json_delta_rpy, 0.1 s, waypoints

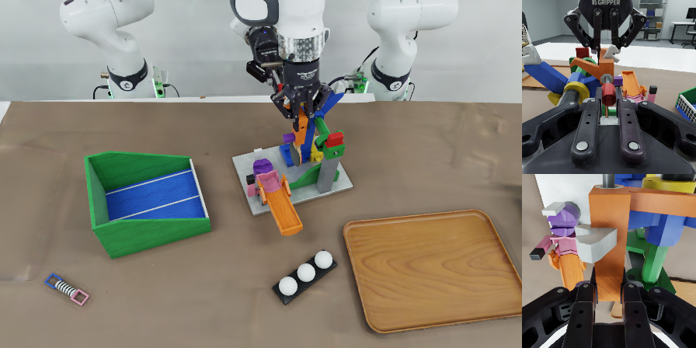R 404 77 206, 24 9 -97, -30 95 1, 23. L 277 37 199, 95 26 -18, 26 -97 0, 19. Camera 1030 -45 896, -58 3 -82, 2 100 2

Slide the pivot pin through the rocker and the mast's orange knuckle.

{"right": {"position": {"x": -0.8, "y": 0.2, "z": -0.5}, "rotation": {"roll": 0.1, "pitch": -0.3, "yaw": 0.3}, "grip": 0.00}, "left": {"position": {"x": 8.2, "y": 3.8, "z": 0.8}, "rotation": {"roll": 0.2, "pitch": -0.5, "yaw": -0.1}, "grip": 0.00}}
